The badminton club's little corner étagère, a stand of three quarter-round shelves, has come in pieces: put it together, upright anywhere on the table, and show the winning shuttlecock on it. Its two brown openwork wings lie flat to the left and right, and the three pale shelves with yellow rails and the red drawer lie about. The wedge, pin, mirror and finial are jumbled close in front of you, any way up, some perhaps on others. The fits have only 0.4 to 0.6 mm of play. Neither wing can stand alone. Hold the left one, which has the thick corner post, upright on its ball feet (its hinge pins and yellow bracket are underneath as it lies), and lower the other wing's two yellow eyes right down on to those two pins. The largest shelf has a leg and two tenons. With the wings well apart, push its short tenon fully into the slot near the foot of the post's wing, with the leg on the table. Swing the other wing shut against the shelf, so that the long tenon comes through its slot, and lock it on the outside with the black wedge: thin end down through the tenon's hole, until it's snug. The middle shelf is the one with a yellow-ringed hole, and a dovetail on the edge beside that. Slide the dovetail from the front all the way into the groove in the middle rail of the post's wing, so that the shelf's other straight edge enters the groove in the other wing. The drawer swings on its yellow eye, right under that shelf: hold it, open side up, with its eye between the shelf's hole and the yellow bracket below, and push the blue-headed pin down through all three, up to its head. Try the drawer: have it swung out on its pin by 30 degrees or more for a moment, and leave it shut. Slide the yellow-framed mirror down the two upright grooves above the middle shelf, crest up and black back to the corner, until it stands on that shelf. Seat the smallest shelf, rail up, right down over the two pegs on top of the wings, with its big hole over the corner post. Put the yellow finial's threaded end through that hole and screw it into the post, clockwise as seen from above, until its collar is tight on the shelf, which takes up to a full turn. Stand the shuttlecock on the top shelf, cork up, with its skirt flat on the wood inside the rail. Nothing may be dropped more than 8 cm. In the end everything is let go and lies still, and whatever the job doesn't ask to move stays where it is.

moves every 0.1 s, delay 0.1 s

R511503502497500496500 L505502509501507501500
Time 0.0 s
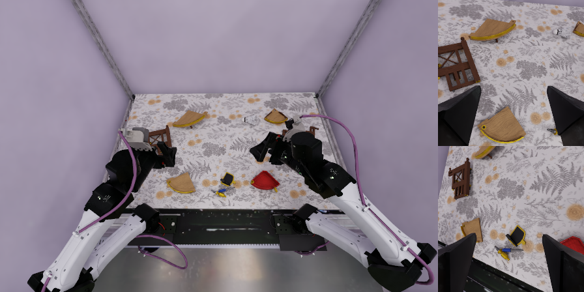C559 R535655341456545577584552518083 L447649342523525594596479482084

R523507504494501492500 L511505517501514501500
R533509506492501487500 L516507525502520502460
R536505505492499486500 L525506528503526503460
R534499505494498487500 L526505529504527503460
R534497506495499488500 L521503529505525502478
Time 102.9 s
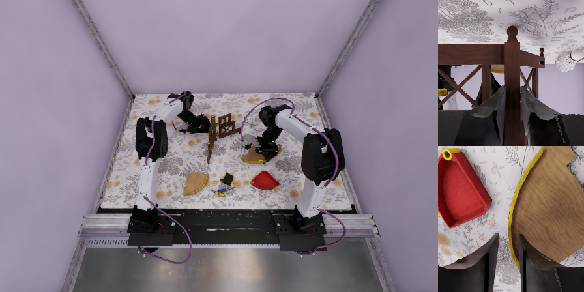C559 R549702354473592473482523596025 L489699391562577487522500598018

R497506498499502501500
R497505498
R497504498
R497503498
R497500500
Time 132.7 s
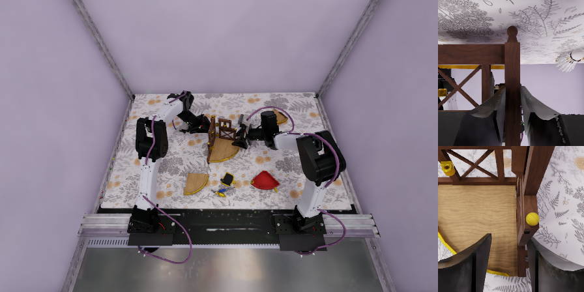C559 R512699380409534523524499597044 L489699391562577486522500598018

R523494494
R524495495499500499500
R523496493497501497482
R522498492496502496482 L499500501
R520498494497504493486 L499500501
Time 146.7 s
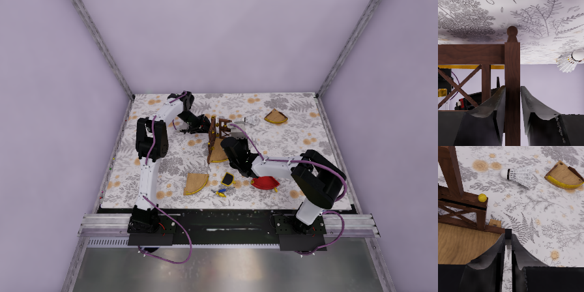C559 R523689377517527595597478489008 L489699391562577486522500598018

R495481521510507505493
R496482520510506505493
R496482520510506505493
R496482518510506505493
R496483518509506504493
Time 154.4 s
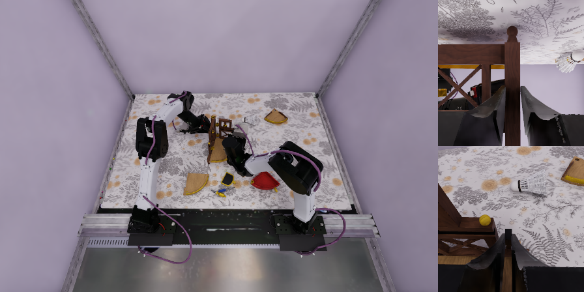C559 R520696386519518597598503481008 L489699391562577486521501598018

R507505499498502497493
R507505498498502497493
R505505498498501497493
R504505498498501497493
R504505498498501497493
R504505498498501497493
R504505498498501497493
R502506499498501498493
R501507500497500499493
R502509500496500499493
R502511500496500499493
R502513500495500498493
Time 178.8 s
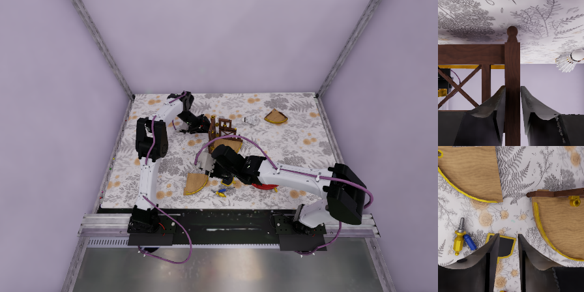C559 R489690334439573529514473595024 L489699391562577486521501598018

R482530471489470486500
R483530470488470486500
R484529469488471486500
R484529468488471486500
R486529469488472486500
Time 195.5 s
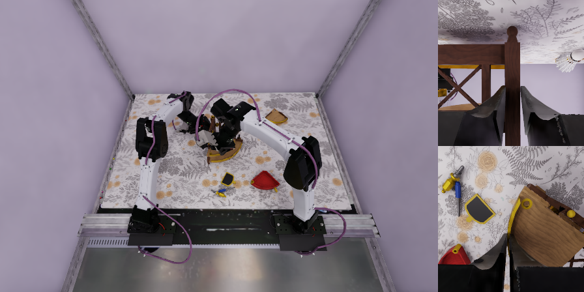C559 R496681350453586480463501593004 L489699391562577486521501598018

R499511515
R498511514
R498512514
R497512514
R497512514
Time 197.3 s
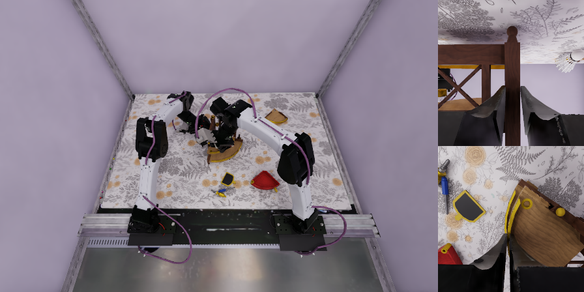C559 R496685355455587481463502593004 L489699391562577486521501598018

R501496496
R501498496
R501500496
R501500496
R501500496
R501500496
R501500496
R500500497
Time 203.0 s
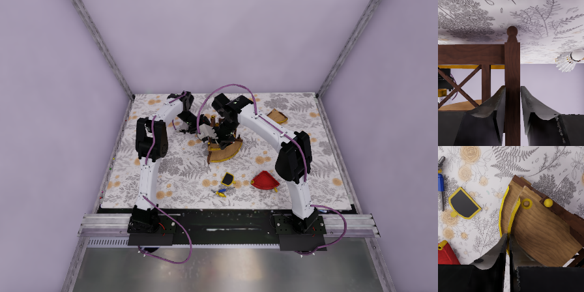C559 R497684359454586480463502593004 L489699391562577486521500598018

R503498508
R503499510
R503499510
R503499508
R502498505
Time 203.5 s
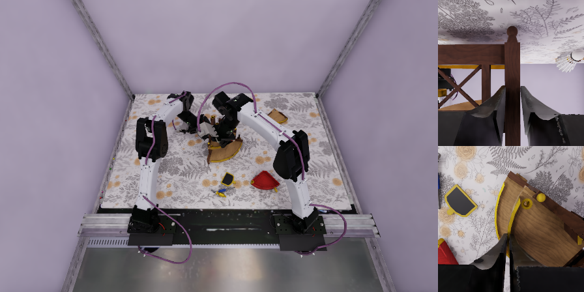C559 R497684361454587480463502593004 L489699391562577486521500598018

R502498504
R502498504
R502498504
R502498503
R501499502
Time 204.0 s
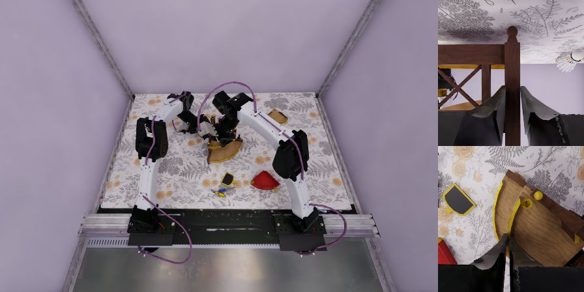C559 R498684362455587480463502593004 L489699391562577486521500598018

R501498500
R501498499
R501498499
R501499498
R501499498
R501499498
R500499498
hold
hold
hold
hold
R500499498
R501499499
hold
hold
hold
hold
R499499498
R498500497500499499497
R498500497
R499499497
R500499498
R500499498
R500499498
R500499498
R500499498
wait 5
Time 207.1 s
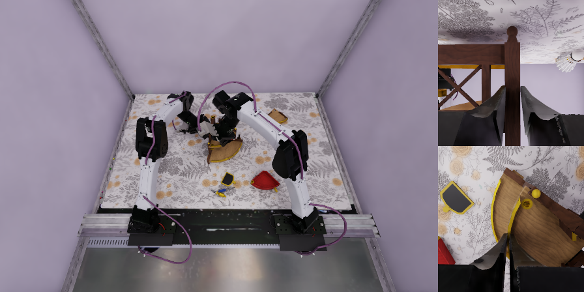C559 R498684363455587481463501593004 L489699391562577486521500598018

hold
hold
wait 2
R501500501
R502500504
R502500505
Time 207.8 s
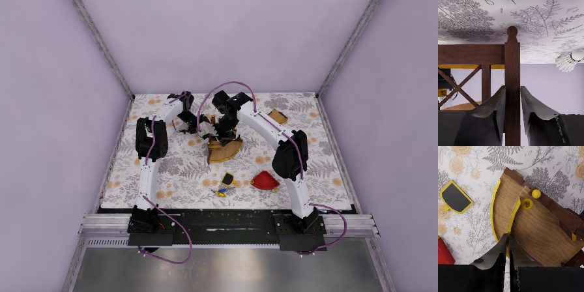C559 R498684363456588481463501593004 L489699391562577486521501598018

R502501507
R503501508
R502501508
R501501507
R501501506
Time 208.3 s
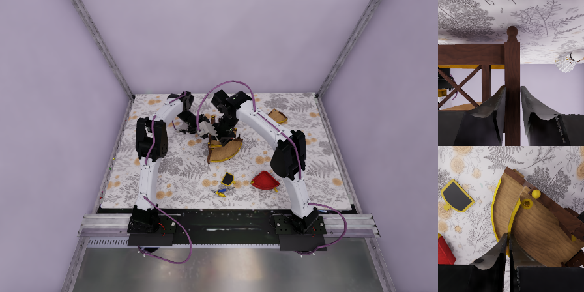C559 R498684363457588480462502593004 L489699391562577486521501598018

R501501506
R501501506
R501502506
R501501506
R501501506
R500502505
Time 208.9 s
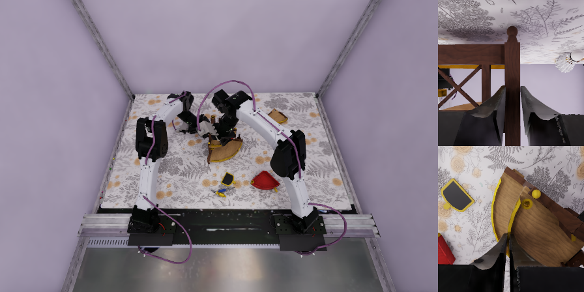C559 R498684363457588480461502592004 L489699391562577486520501598018

R500502505
R499502504
R499502504
R499502503
R499501502 L500500499502502500490
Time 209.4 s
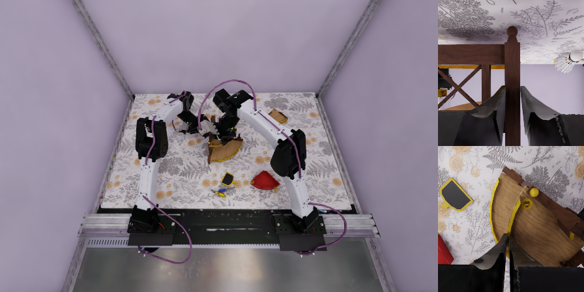C559 R498684364456587480461502592004 L489699391562577486520502598018

R499501502 L499500499502502500490
R499502502 L500500499502502500490
R499501502 L500500499502502500490
R499501501
R499501501 L499500499502502500490
R499501501 L499500499502502500490
R499501501 L499500499502502500490
R499501501 L500500499502502500490
R499501501 L500500499502502500490
hold
L499500499502502500490
R499501502 L499500499502502500490
R500501502
R500501502
R500501502
R500501502
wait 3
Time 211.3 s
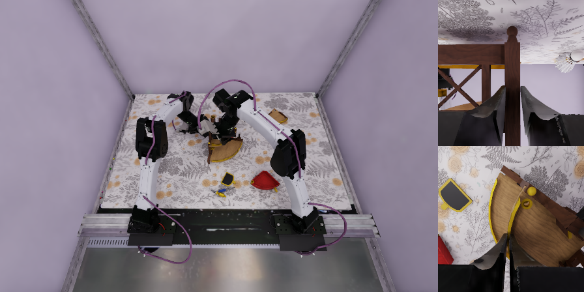C559 R498684364456587480462502593004 L489699391562577486521501598018

R501500502
R501500502
R501500502
R501500501
R501500501
R501500501
R501500501
R501500501
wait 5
R501499501500500500514
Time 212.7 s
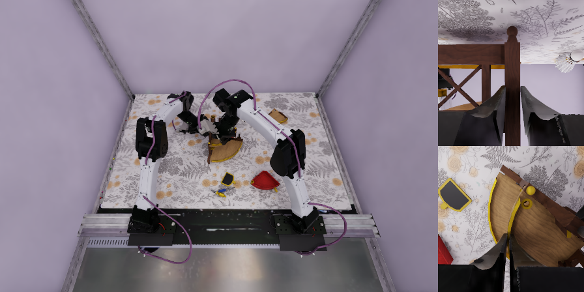C559 R498684364456587480462502593004 L489699391562577486520501598018

R500498500500500500510
R500498500500500500508
R501499495
R501498495
R501498495
R501499495
R501499495
R501499495
R501499496
R501499496
R501499496
R501499496
R501499496
R501499496
R501499496
R501499496
R501499496
R501499497
R502499497
R502499497
R502499497
R502499497
R502499497
R501499497
R501499497
R501499497
R503495497
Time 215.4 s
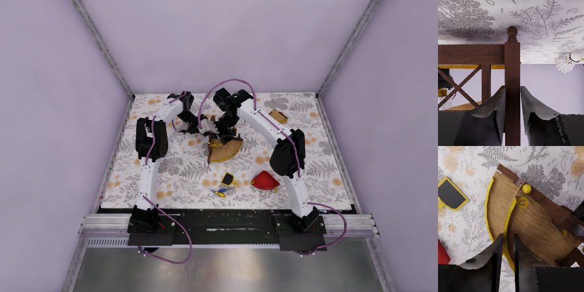C559 R498684366456588481462501593013 L489699391562577486520501598018

R504492497498500499500
R505488497
R505483497
R504482501
R505483502
R507484501500500500511
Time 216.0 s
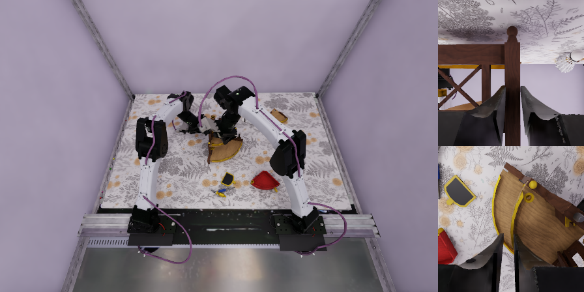C559 R500678364456588480462502593013 L489699391562577486521501598018

R509489500499501500511
R514497494498501498509
R517495491500502499500
R524491483501502499500
R527484481504503500500
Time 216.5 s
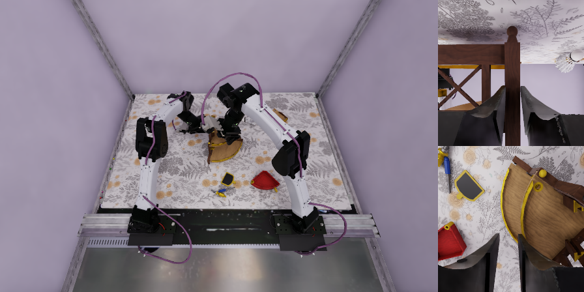C559 R506676360459589477464507593024 L489699391562577486521501598018

R528483480506504502500
R529488479506504502500
R526495481504504501500
R524501482504504500500
R524506482504505500500
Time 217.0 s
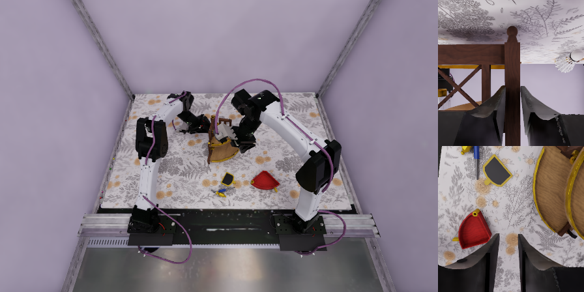C559 R518671347459589482468505595024 L489699391562577486521501598018

R526510480503505499500
R526513481504507499500
R525515484505509498500
R523520486504510498500
R521526489504513496500
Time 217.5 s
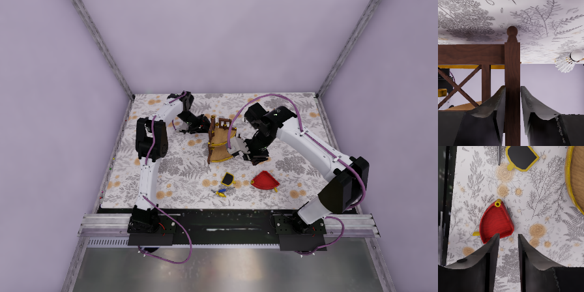C559 R531677335462591485475506597024 L489699391562577486521501598018

R519531493505515495500
R517535495505516494500
R517536495505516494500
R516535496506516495500
R515533496506515496500
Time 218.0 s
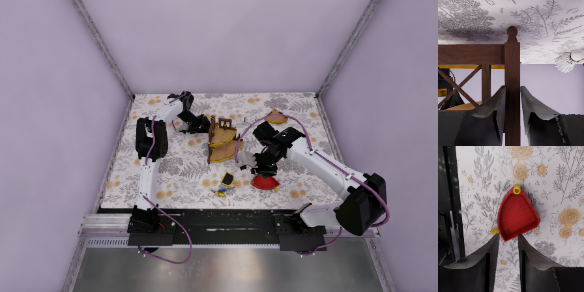C559 R541689327469595492493506600024 L489699391562577486521501598018

R507522501505511498500
R504519502505509498500
R502517502504507499500
R504520498503506498500
R504517497503505499500
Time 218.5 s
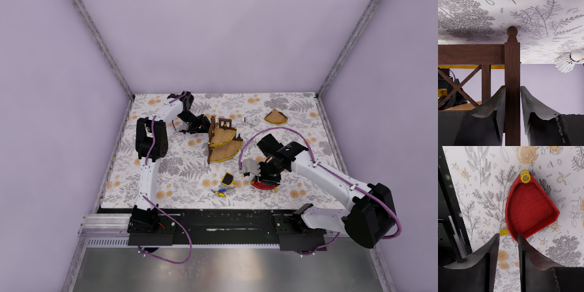C559 R547698322473596498506504600024 L489699391562577486521501598018

R500514501503503499500
R497513503
R495512505
R495512504
R495511504
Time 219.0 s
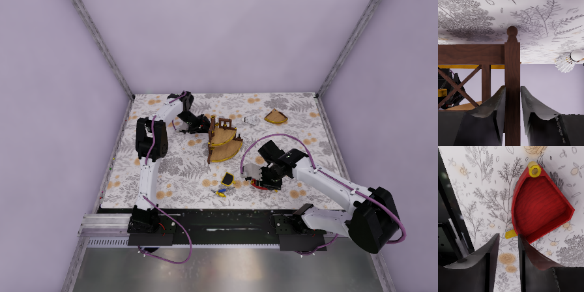C559 R548702321475597500509502600024 L489699391562577486521501598018

R495511504501499500500
R495510504
R495507505
R495506504
R495504504
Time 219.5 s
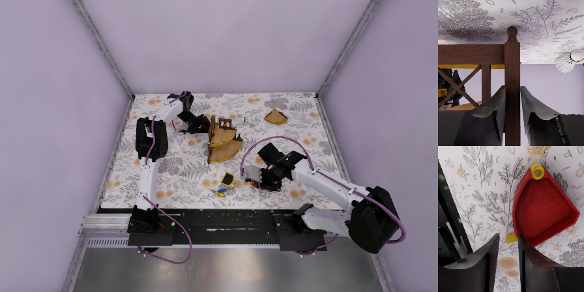C559 R549704320474597500509502600024 L489699391562577486521501598018

R495504504
R496504504
R496504504
R497504503
R498504502
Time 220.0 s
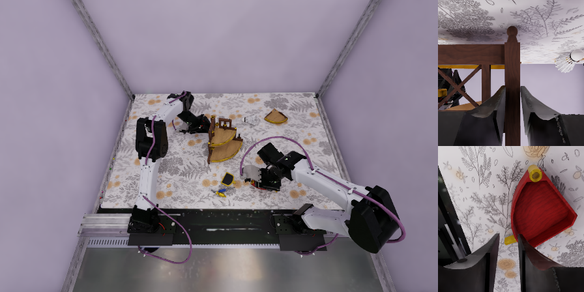C559 R548705321474597501508502600024 L489699391562577486521501598018

R499502501
hold
hold
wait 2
R497507502500501500500
R495512503501501501500
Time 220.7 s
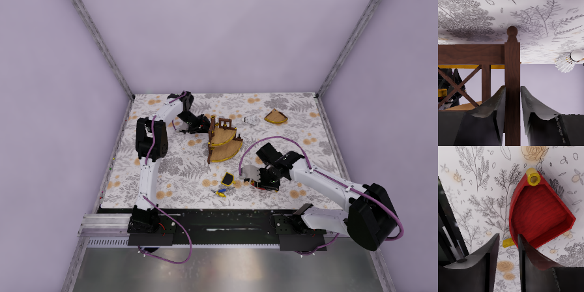C559 R547706321474597501508501600024 L489699391562577486521501598018

R494515504
R494511505502501502500
R494507505502501502500
R495507504
R497508502
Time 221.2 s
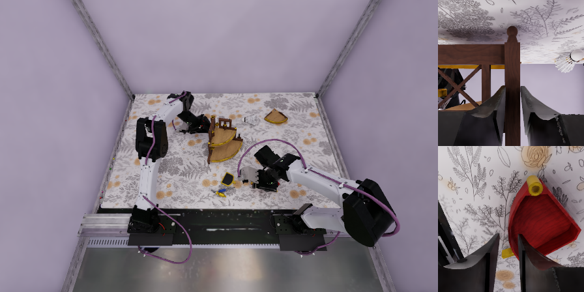C559 R546710322474597501509501600024 L489699391562577486521501598018

R498508501
R498507500500501500500
R498507500
R499506500
R499504501
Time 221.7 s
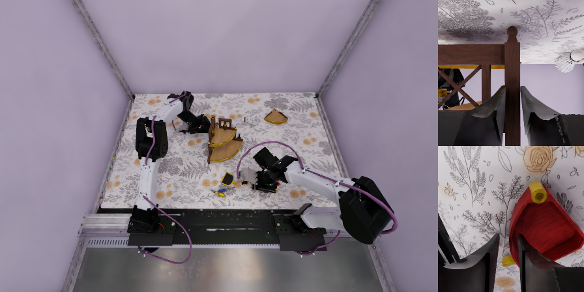C559 R546714321474597501509502600024 L489699391562577486521501598018

R499501502
R499500502
R499499502
hold
hold
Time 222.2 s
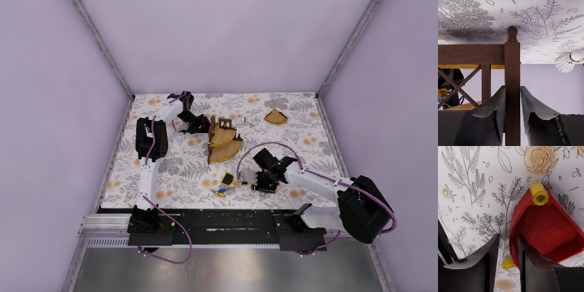C559 R546714321474597501509501600024 L489699391562577486521501598018

R500500501500500500476
R500500501500500500476
R500500501500500500484
hold
hold
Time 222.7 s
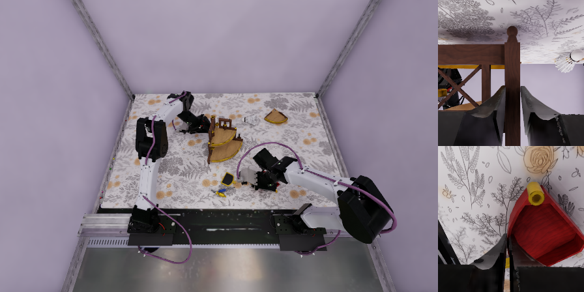C559 R546714321474597501509501600004 L489699391562577486521501598018

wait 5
R501495498499500499497
R503490495498499498497
R505482495498497498497
R506475495498495498497
R505468498500489499497
R505464499501482500497
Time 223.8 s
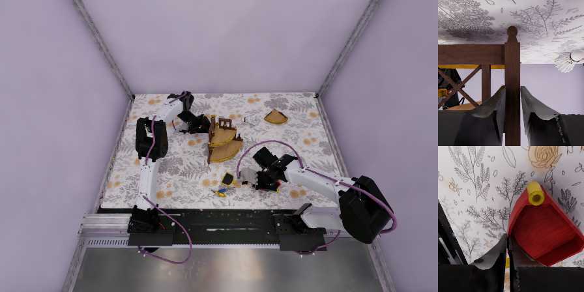C559 R547710320477597498506503600004 L489699391562577486521501598018

R505471499502477501497
R506480498502474501497
R506491495501471501497
R505495495500469502497
R503499497500469503497
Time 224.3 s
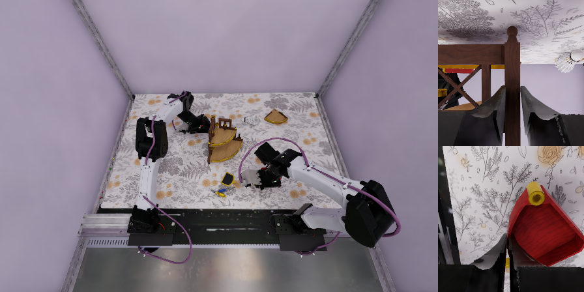C559 R548705321479598494479501598004 L489699391562577486521501598018

R502504497500469504497
R501508496499471503497
R502512494498473503497
R503515492497478502497
R503515492498483502497
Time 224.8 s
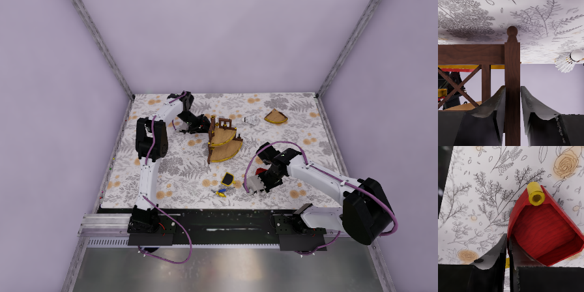C559 R550708322480597488451500587004 L489699391562577486521501598018

R500512494499488502497
R499510495499492503497
R499509495498496502497
R499510494498498502497
R500510493497499502497
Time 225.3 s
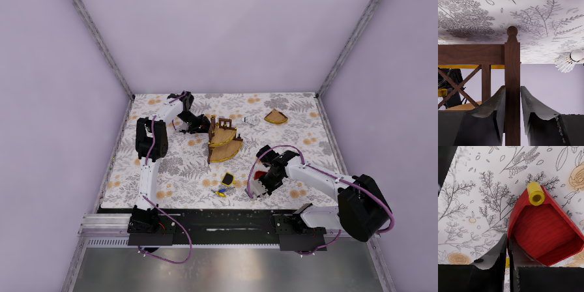C559 R550712322481597487444500583004 L489699391562577486521501598018

R501510492497499502497
R500507493497499502497
R500504493497499502497
R499502494497499502497
R500501493497499502497
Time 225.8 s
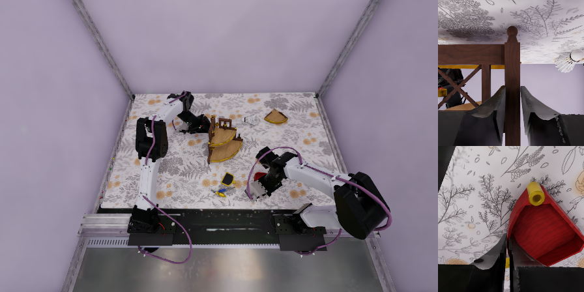C559 R550714322481597486444501583004 L489699391562577486521501598018

R500501493497499502497
R500500493498499502497
R500500494
R500500495
R501500496
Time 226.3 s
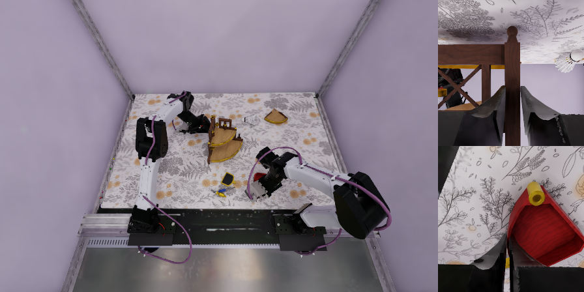C559 R550714321480597485443501582004 L489699391562577486521501598018

R501499498
hold
hold
R500499500500500499514
R500499500499500499514
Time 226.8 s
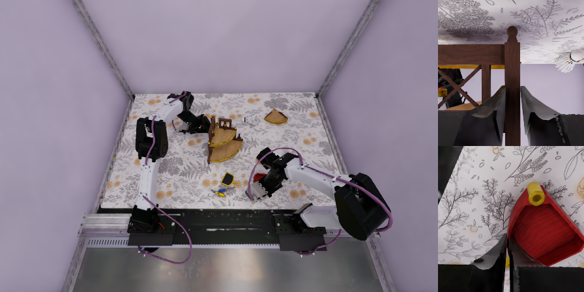C559 R550714320479597485443500582004 L489699391562577486521501598018

R500499500499500499513
hold
hold
hold
R499499502
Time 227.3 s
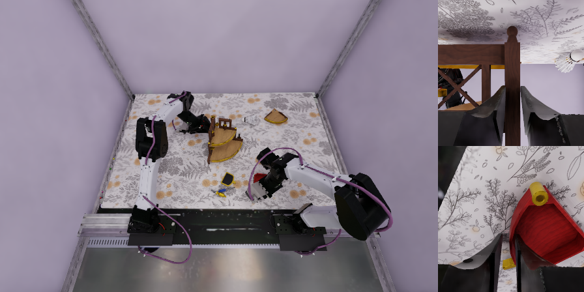C559 R550714320479597484443502582017 L489699391562577486521501598018

R499499502
R499499502
R499500502
hold
hold
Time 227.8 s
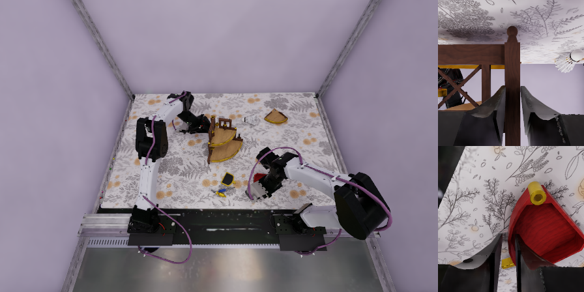C559 R550714320480597484443502582017 L489699391562577486521501598018

hold
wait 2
L500498500501501500514
L500496500500500500512
L500496500500500500511
L502492499
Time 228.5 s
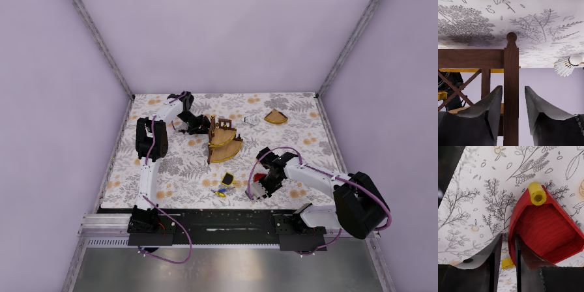C559 R550714320480597483443502582017 L487701391559580487521501598029

L504489498499501496500
L505488498499501495500
L506487498499501495500
L506486498499501494500
L506485499500501494500
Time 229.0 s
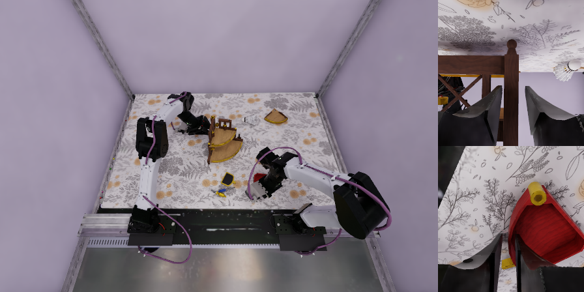C559 R550714320480597483443502582017 L487702392557581487520501598029

L506485499500501494500
L505487499500500495500
L503490499500500496500
L502493499
L500495500
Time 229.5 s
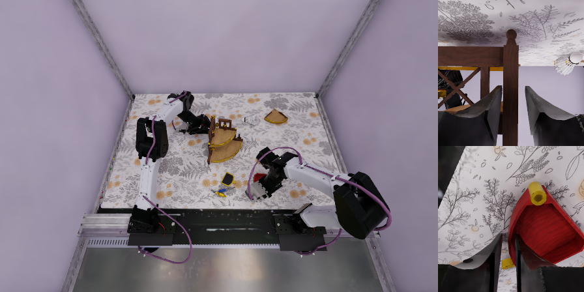C559 R550714320480597483443502582017 L489699391562578486521501598029

L500496500
L499497500
L500497500
L500497501
L500497501
L499498501
L499498501
L499498501
L500498500
L500498500
L500498500
L499498501
hold
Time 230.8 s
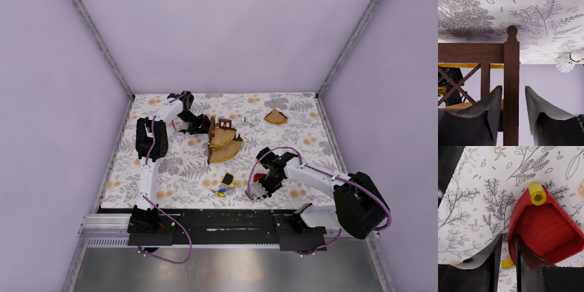C559 R550714320480597484443502582017 L489698391562577486521501598029

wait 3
R502494498 L495500500
R504489497498500499500 L491498500
R504482498 L488497501
R504477499499500500500 L485497501
R505478499499501502509 L481496503
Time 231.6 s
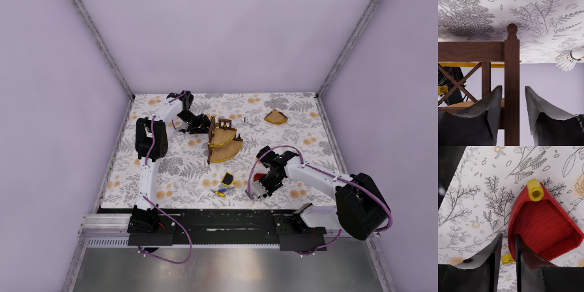C559 R550711321480597484443502582017 L488698391562577486522500598029

R506479497499503504509 L480495504
R506484495497506507507 L481493504501501501490
R504488494496508509500 L483492503502502501490
R503490493494511512500 L485490500504503502492
R502490493493513514500 L486490498505504502500
